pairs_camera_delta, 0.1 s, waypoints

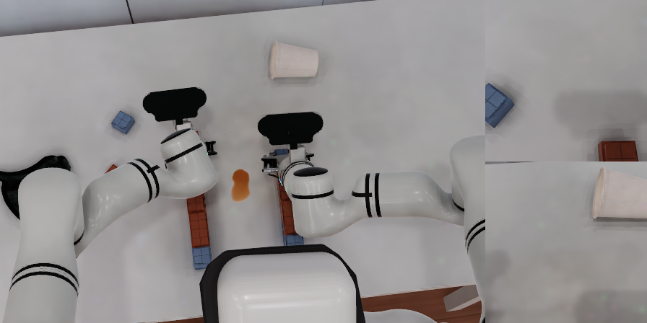R 75 -7 1194, -5 -16 99, 99 -9 4, 31. L -95 -23 1224, -5 -5 100, 99 -11 5, 31. Camera 1162, 0 -35 -94

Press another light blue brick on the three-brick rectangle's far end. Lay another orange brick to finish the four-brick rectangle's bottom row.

R: position x=+1 y=+0 z=+0 rotation rx=+0.1 ry=+0.3 rz=-0.1 grip=-13 | L: position x=-1 y=-1 z=+0 rotation rx=+0.1 ry=+0.0 rz=+0.1 grip=-13
